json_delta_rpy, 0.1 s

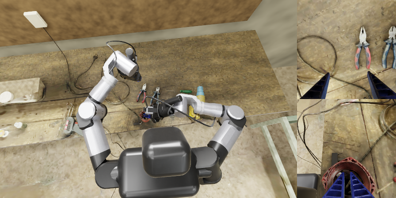R 298 41 109, 0 78 -63, 100 0 0, 12. L 517 94 213, 23 -8 -97, -34 -94 0, 62. Camera 75 24 1083, 33 -2 -95, -9 -100 -1

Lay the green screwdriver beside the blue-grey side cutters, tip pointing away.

{"right": {"position": {"x": -1.0, "y": 0.0, "z": -0.1}}, "left": {"grip": 0.61}}
